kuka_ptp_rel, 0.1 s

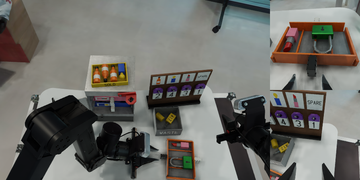R joints -15 38 18 -10 -23 -13, 272 -301 202, 84 18 -51, 21 -98 0, 32. L joints -44 139 47 63 44 25, 231 -91 21, -5 -94 -34, -100 6 0, 30. Camera -28 -5 780, 57 -3 -82, -4 -100 1

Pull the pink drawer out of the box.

R: GRIP(30.2)
L: PTP_REL {A1 -0.34, A2 -2.08, A3 -2.63, A4 1.34, A5 -4.91, A6 -2.16}
L: GRIP(30.5)
